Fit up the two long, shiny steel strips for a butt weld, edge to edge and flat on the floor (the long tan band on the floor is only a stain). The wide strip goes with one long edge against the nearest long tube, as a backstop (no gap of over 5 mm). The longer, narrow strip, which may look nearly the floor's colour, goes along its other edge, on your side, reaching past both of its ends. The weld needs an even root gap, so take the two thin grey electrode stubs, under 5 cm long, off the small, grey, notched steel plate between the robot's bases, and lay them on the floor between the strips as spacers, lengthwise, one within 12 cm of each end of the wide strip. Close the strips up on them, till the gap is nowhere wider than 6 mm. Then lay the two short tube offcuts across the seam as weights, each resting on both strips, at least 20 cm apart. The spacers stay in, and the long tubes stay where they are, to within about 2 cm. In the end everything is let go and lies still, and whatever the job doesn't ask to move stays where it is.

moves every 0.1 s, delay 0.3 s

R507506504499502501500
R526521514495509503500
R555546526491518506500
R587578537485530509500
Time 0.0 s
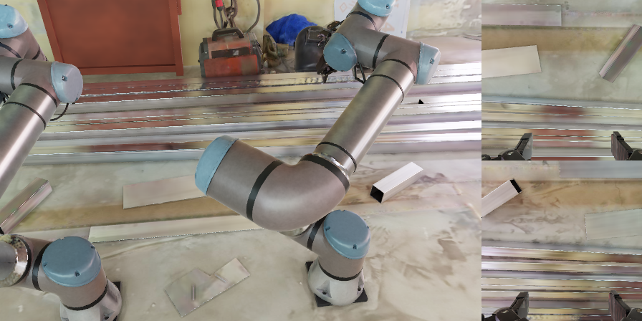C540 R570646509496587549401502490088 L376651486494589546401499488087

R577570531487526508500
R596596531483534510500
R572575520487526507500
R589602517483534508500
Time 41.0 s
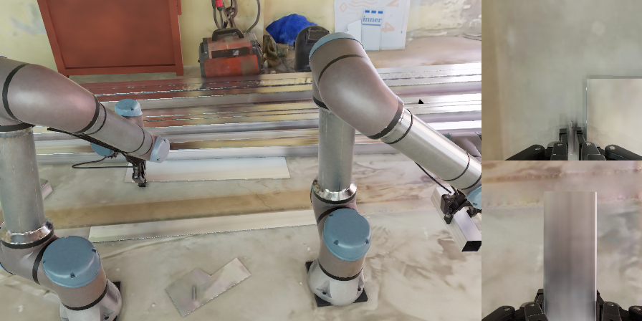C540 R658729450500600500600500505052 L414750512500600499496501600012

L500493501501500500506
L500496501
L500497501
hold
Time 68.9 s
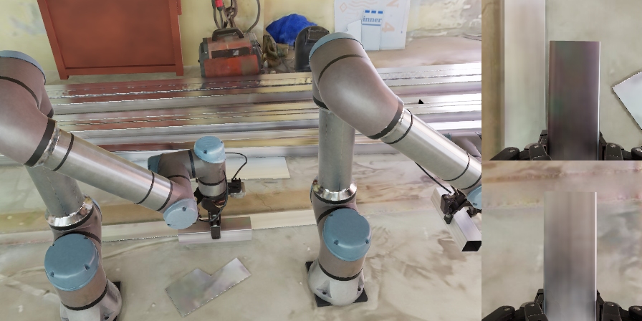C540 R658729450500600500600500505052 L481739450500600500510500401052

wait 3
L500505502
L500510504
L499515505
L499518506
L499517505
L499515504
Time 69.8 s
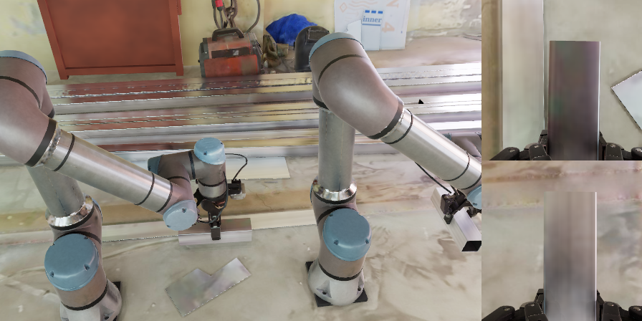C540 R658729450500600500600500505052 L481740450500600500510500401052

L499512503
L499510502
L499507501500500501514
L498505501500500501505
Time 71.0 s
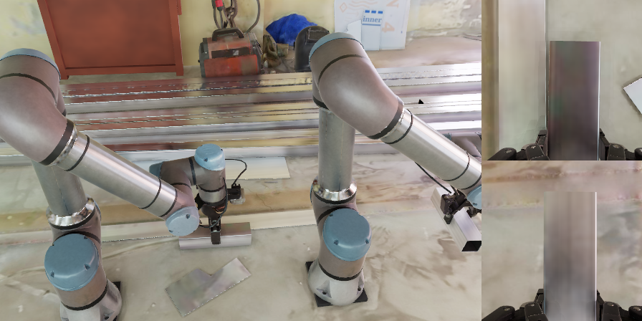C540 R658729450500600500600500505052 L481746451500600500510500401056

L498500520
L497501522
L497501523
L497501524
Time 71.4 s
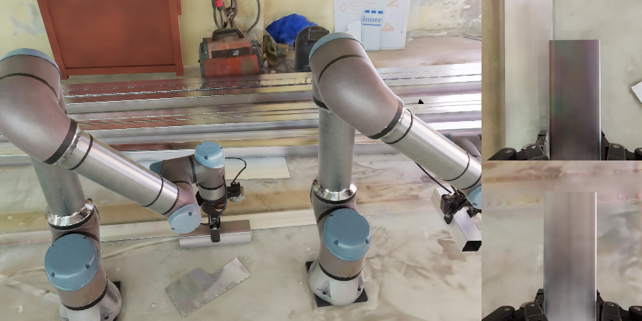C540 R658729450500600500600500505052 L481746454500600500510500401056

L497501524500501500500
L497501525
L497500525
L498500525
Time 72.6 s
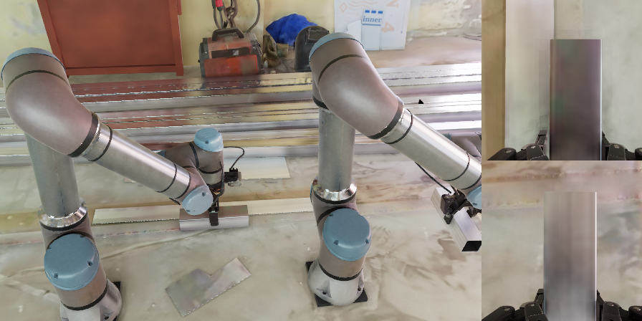C540 R658729450500600500600500505052 L479747470500600500508500400057

L497500525
L497500525
L497500524
L497500524500501501500
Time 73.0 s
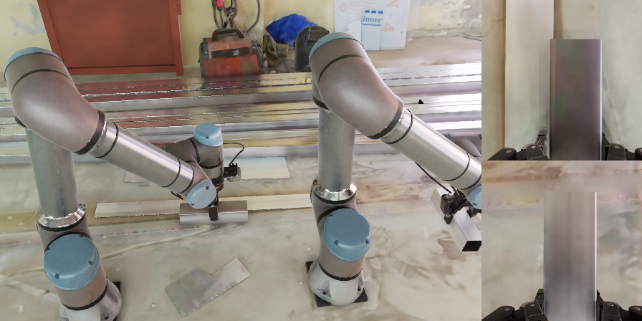C540 R658729450500600500600500505052 L479747476500600500507500400057

L497500524
L497500523
L497500519
L498500518
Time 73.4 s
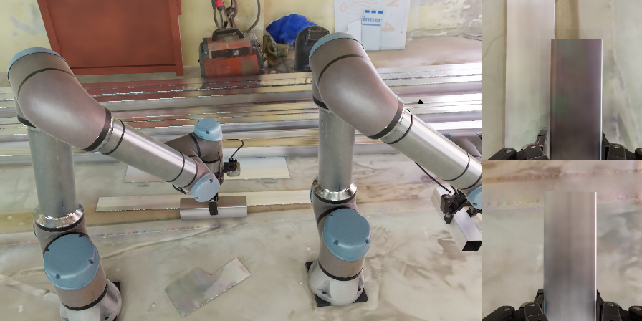C540 R658729450500600500600500505052 L478747482500600500507500400057

L498500517
L498500516500501500500
L498500512
L498500512
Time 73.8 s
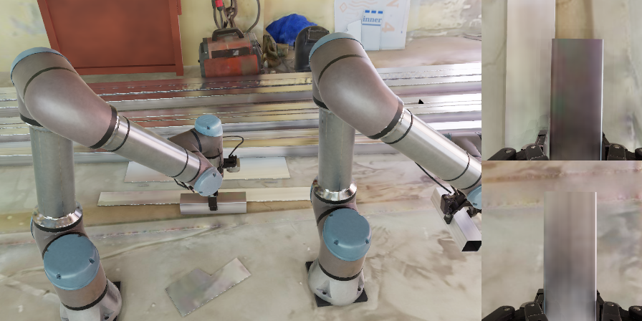C540 R658729450500600500600500505052 L478747486500600500506500400057

L499500511
L499500511
L499500511
L499500509
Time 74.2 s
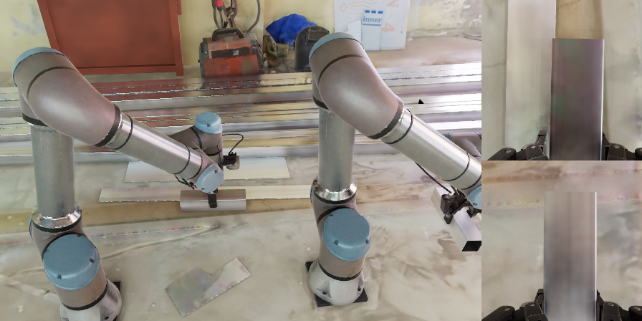C540 R658729450500600500600500505052 L477747489500600500505500400057

L499500509
L499500508
L499500508
L499500508500501500500
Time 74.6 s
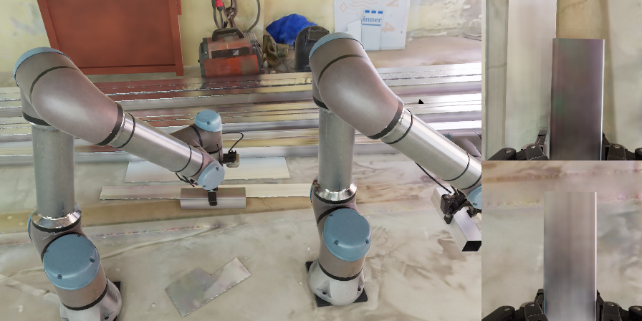C540 R658729450500600500600500505052 L477747492500600500505500400057

L499500507
L499500507
L499500506
L499500505
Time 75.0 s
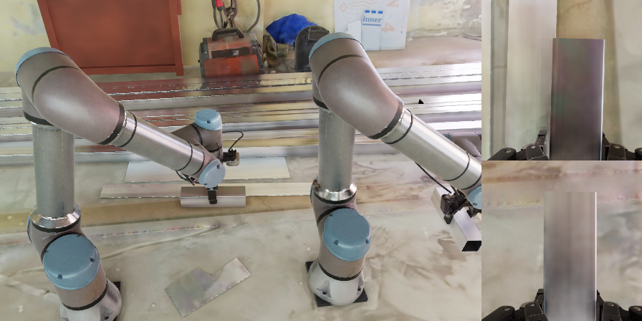C540 R658729450500600500600500505052 L477747493500600500505500400057

L499500505
L499500505
L499500505
L499500505
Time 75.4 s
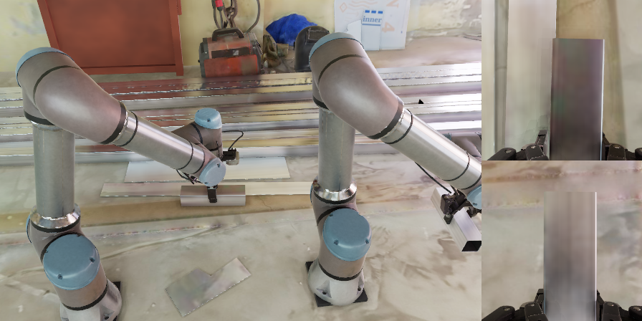C540 R658729450500600500600500505052 L477747495500600500504500400057

L499500504
L499500504
L499500504
L499500505
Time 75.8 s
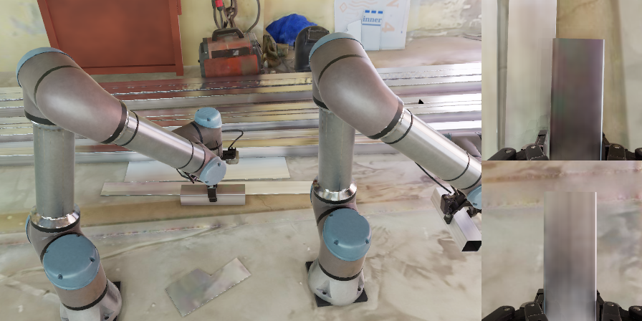C540 R658729450500600500600500505052 L477747496500600500504500400057

L499500504
L499500504
L500500504
L500500503
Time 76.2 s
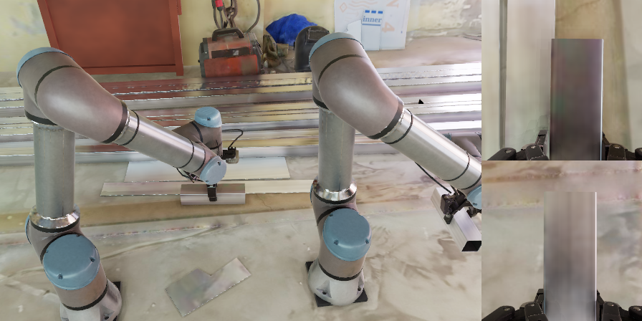C540 R658729450500600500600500505052 L477747496500600500504500400057

L500500503
L499500502
hold
hold
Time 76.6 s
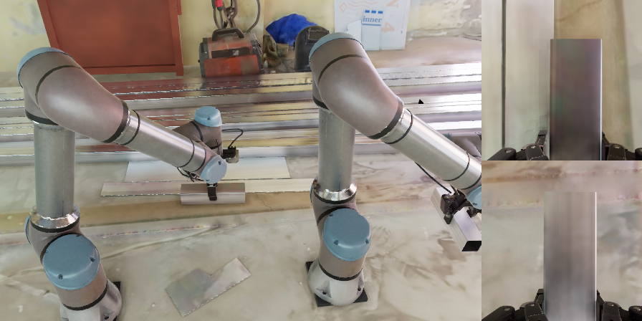C540 R658729450500600500600500505052 L477747497500600500504500400057

hold
hold
hold
hold
L500500501
hold
L500500502
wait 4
L501500496
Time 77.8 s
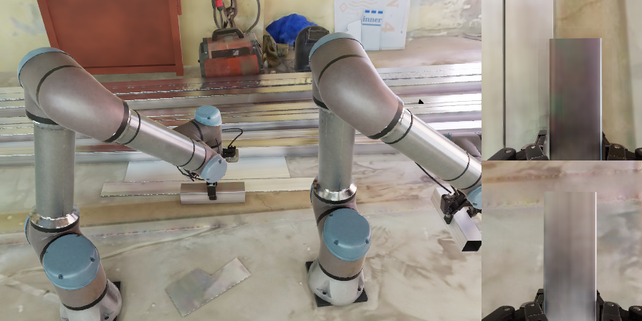C540 R658729450499600500600500505052 L477747498500600500504500400057

L501500493
L501500492
L501500493500500500460
L501500495500500500460
L501499497500500500460
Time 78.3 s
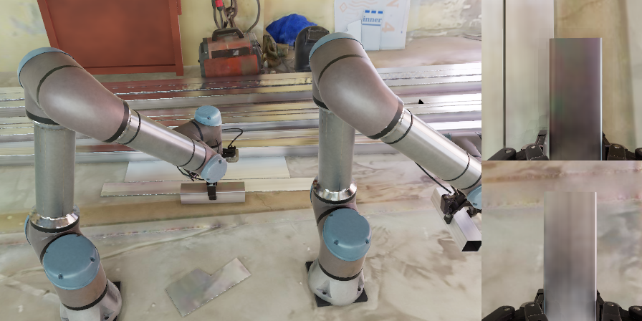C540 R658729450499600500600500505052 L477747497500600500504500400057

L501499498
L501494498500500500460
L501489498500500500460
L501485498500500500460
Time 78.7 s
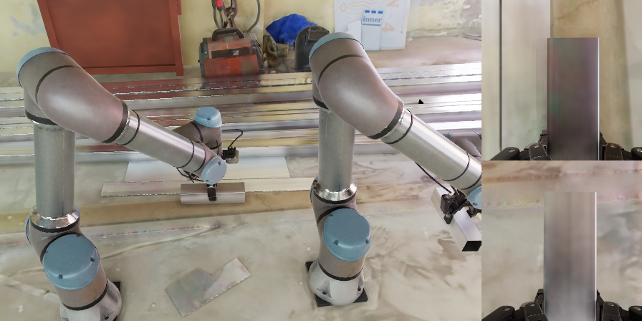C540 R658729450499600500600500505052 L477747496500600500504500400052

L501481499
L502479500
L502479501
L502483501
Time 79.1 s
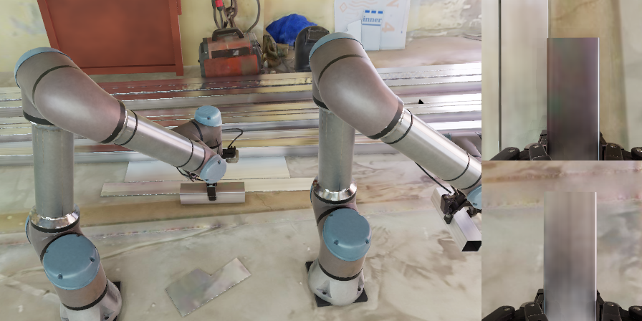C540 R658729450499600500600500505052 L476745496499600500504500400052

L501488501
L501493501
L501496501
L501497501
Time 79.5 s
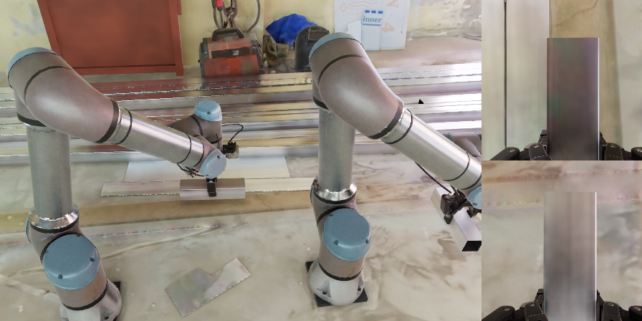C540 R658729450499600500600500505052 L477741496499600500504500400052

L501498501
L501498501
hold
hold
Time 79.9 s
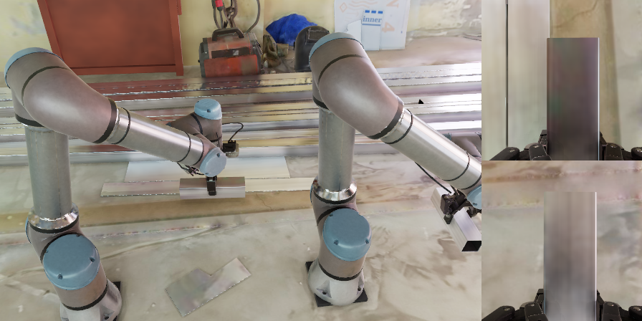C540 R658729450499600500600500505052 L477740496499600500504500400052

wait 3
L499501501500499500490
L495500503500495500490
L490498507500488500490
L483496511500480500490
L477494516500472500490
L470492519500464500490
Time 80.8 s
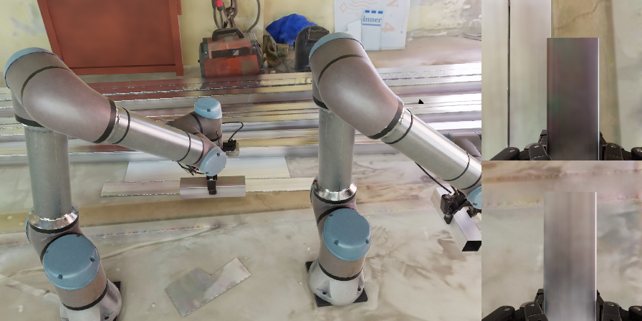C540 R658729450499600500600500505052 L477739496500600500506500400052

L464490522500458500490
L459489524500452500490
L455488526500448500490
L452488526500445500490
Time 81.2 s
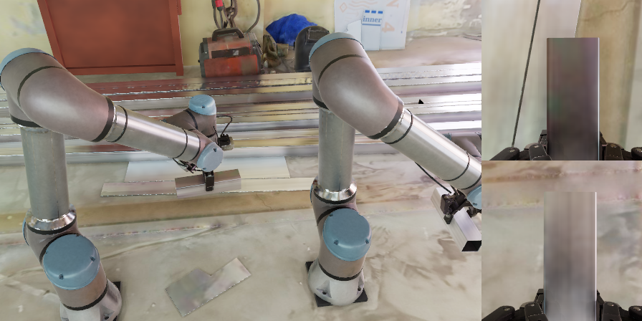C540 R658729450499600500600500505052 L472738500500600500526500404052

L449487526500443500490
L448487524500443500490
L448487523500443500490
L449487520500446500490
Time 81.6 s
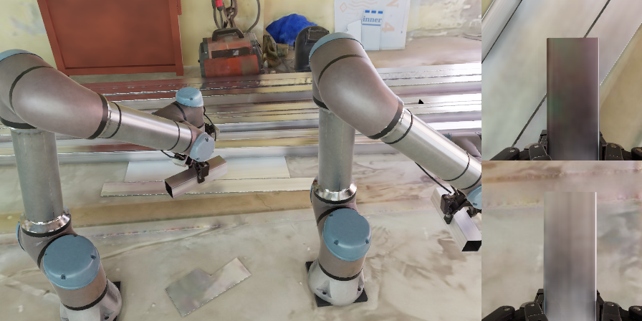C540 R658729450499600500600500505052 L462735506500600500563500423052

L452488518500449500490
L456489515500454500490
L462491512500460500490
L469492510500467500490
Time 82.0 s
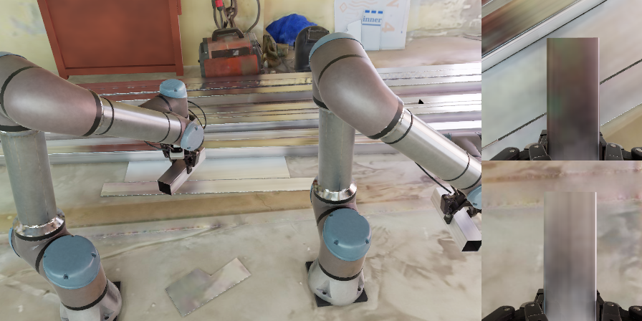C540 R658729450499600500600500505052 L449732512500600500592500460052

L477494507500476500490
L485496504500485500490
L492498502500491500490
L496499501500495500490
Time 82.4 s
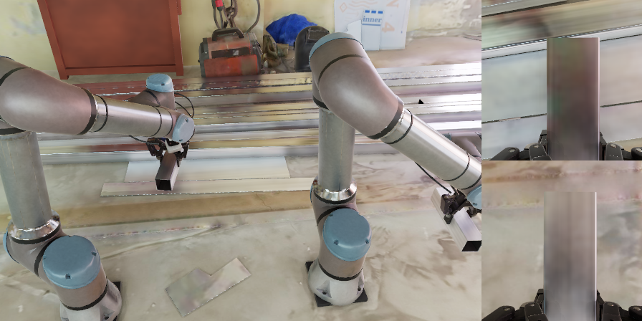C540 R658729450499600500600500505052 L440730515500600500600500493052

L498500501
hold
R500500502
R498500509
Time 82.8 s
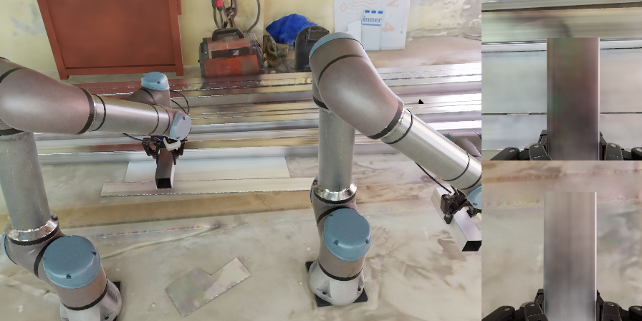C540 R658729450499600500600500505052 L438729516500600499600500503052

R494500520
R489500535
R483499550
R475499564
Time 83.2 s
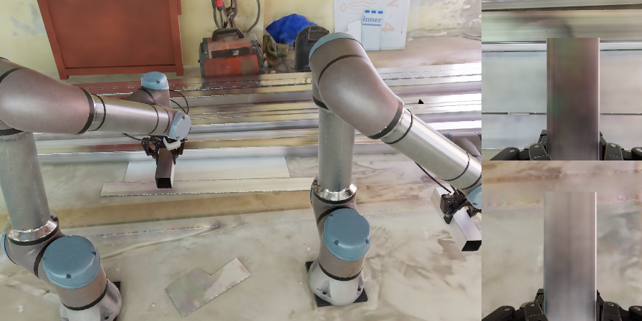C540 R658729451499600500600501505052 L437729516500600500600500505052

R465499577
R454499588
R441498596
R428498601
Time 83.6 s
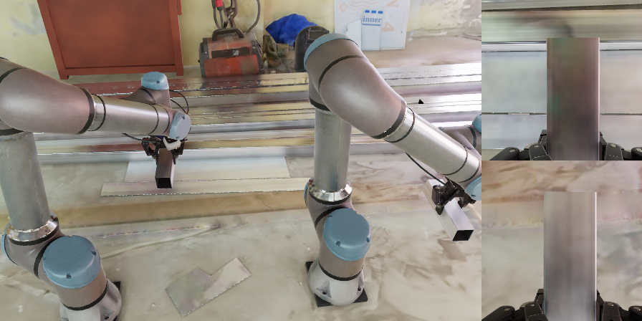C540 R654729462499600500600501505052 L437729516500600500600500505052

R413499603
R429499579
R418499578
R406499575
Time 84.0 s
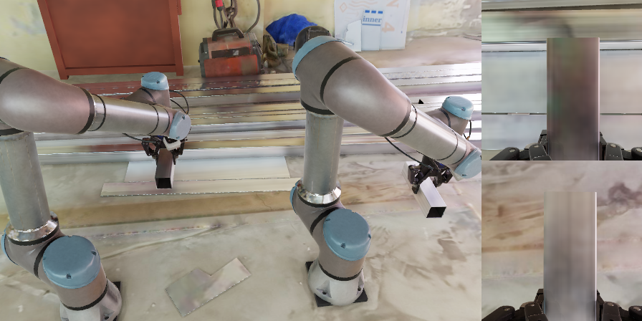C540 R642729484499600500600501505052 L437730516500600499600500504052

R386499577
R406500560
R393500556
R382500550
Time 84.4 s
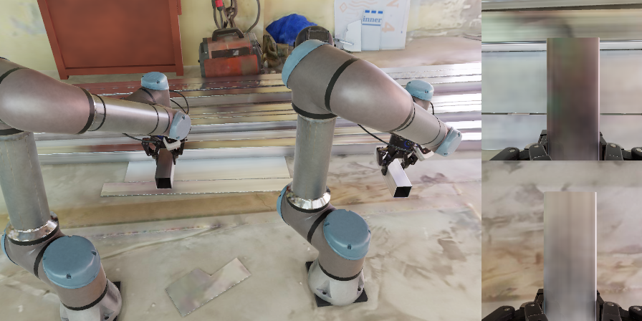C540 R623729505499600500600501505052 L437730516500600499600500504052

R404500537
R389500533
R378500526
R402500518
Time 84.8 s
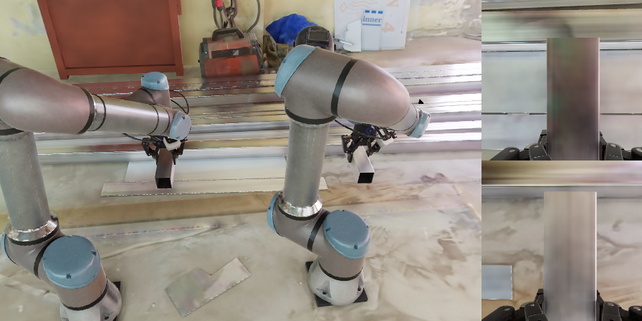C540 R597729520499600500600501505052 L437730516500600499600500504052

R389501512
R382501504
R372501497
R398501495
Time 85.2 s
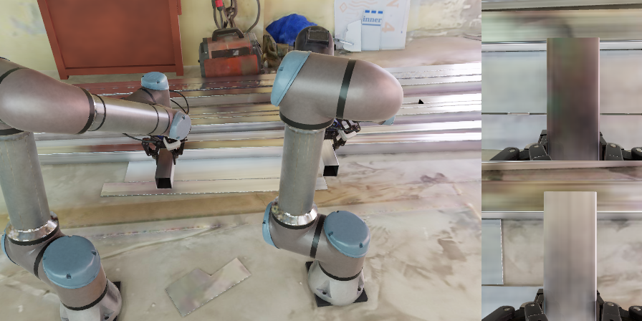C540 R571729528499600500600501505052 L437730516500600499600500504052

R397501488
R401501482
R400501476
R405501472500501499490
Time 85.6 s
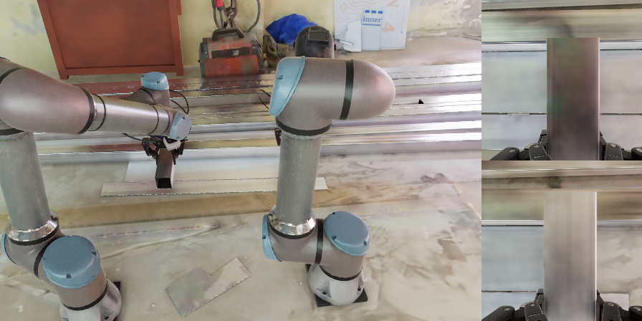C540 R543729529499600500600501505052 L437730516500600499600500504052

R415501472
R431501474
R450500480
R468500487
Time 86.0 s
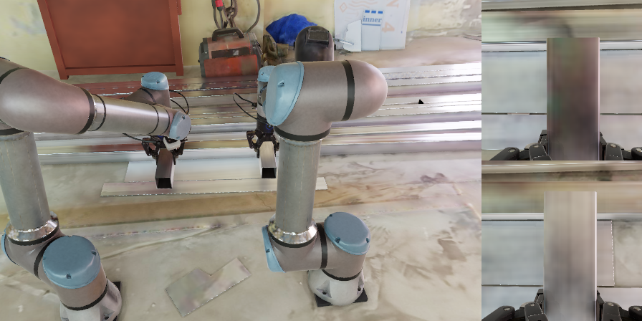C540 R520729524500600500600500505052 L437729516500600499600500504052

R482500492
R491500496
R496500498
hold
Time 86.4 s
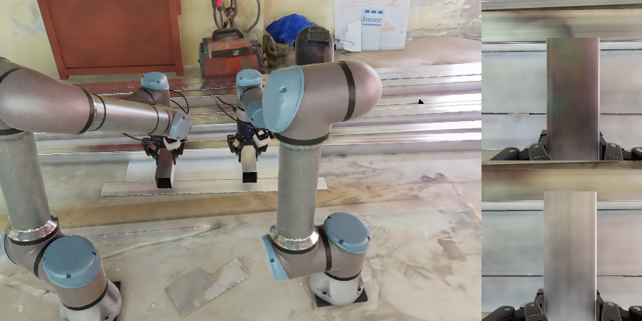C540 R506729519500600500600500504052 L437729516500600499600500504052

hold
hold
hold
R500505500 L500505499
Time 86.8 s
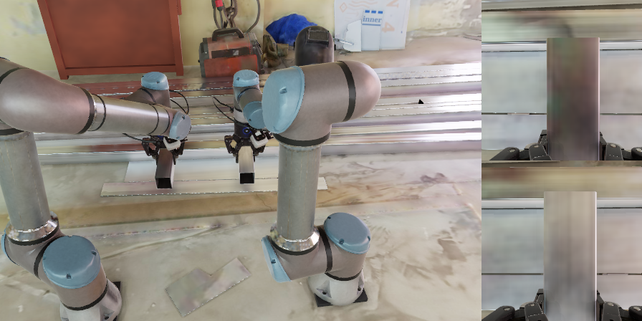C540 R505729519500600500600500504052 L437729516500600500600500504052

R500510499 L499511499
R500515499 L499517499
R500518498 L499522498
R500520497 L499524498
R500521497 L499525498
R500522497 L499525498
R500522497 L499525498
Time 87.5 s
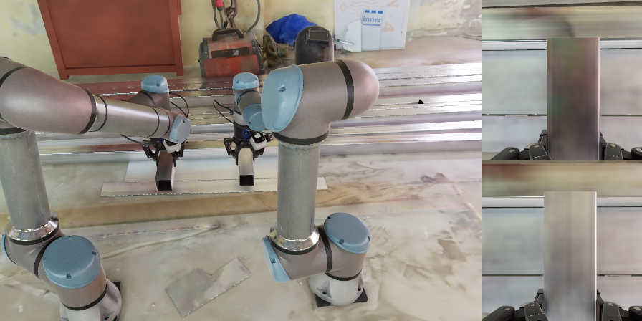C540 R505732519500600500600500504052 L437732516500600500600500504052

R500522497 L499525498
R500522497 L499526499
R500521498 L500522499
R500520498 L500518499
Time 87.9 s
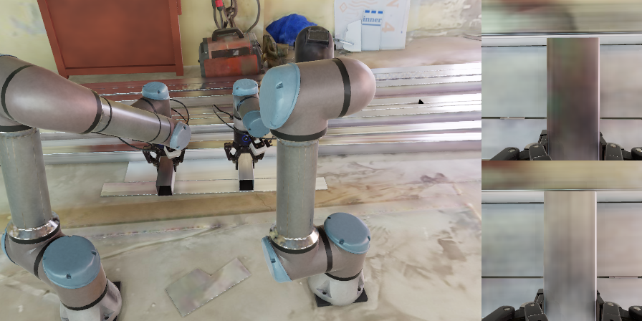C540 R504737518500600500600500504052 L437738516500600500600500504052

R500517499 L500514499
R500513499 L500512499
R500511499 L500509499500500500522
R500509499 L500506499500500500522
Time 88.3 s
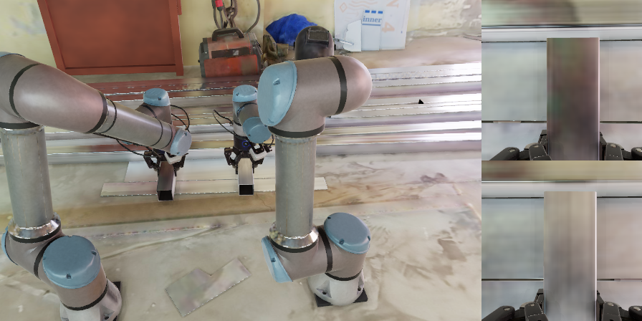C540 R504742518500600500600500504052 L437743516500600500600500504052

R500507499500500500523 L500504499500500500522
R501504499500500500523 L500503499500500500522
R501503499500500500523 L500497499500500500519
R501502499500500500523 L500493499
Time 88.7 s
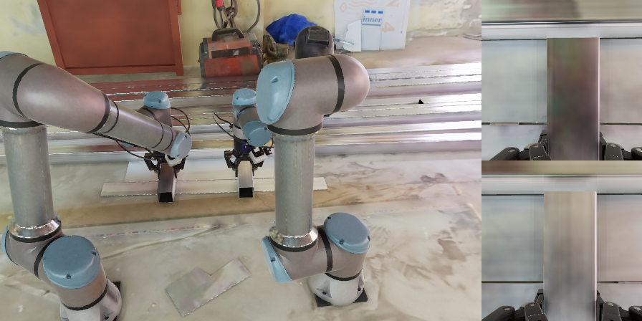C540 R504745518500600500600500504052 L437745516500600500600500504054

R501496499500500500523 L500487499
R501492499500500500510 L500483499
R500486499 L500480500
R500482500 L500479500
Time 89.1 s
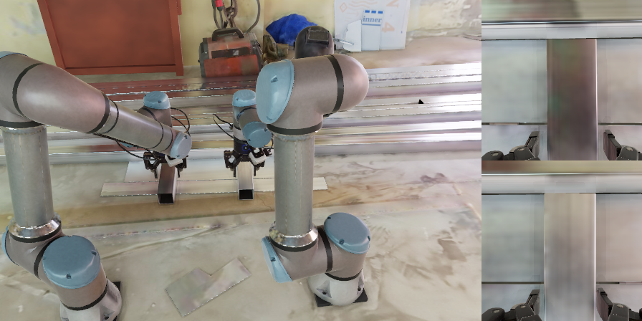C540 R504745518500600500600500504070 L437745515500600500600500504074

R500479501 L500478500
R500478501 L500478500
R500477501 L500478500
R500477501 L500478500
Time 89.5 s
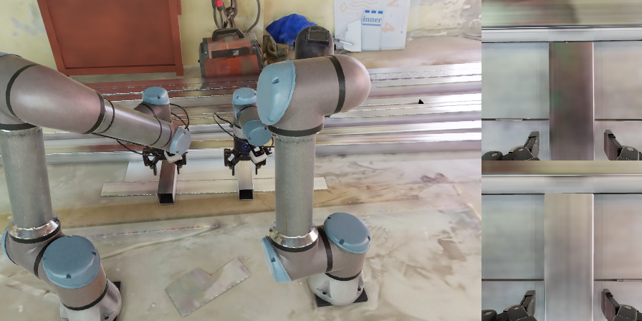C540 R504743517500600500600500504075 L437741515500600500600500504074

R500477501 L500478501
R500477500 L500478501
R500477500 L500478501500500500505
R500477500 L500478500500500500505
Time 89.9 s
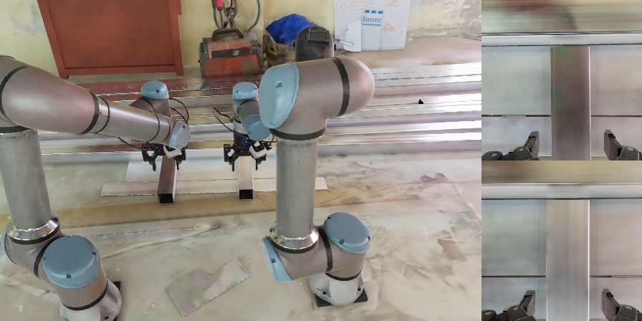C540 R504738517500600500600500504075 L437735515500600500600500504074

R500481501500500501505 L500483500500500500505
R500485501500500501505 L500488500500500500505
R500489501500500501505 L500493500
R500492501500500500505 L500496500
